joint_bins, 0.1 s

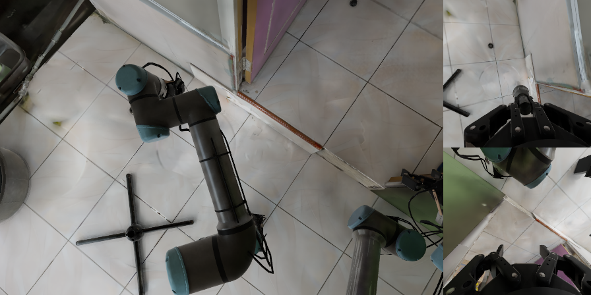R joints 59 -146 115 -85 -75 -27, 262 -229 590, 48 0 -88, 1 100 1, 87. L joints 108 -83 74 -87 -102 -210, 513 556 577, 17 -16 -97, 72 -66 23, 27. Camera 196 344 1480, 16 6 -99, 1 -100 -6

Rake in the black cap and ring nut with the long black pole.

128 128 128 128 128 128 254 118 122 136 119 128 115 1
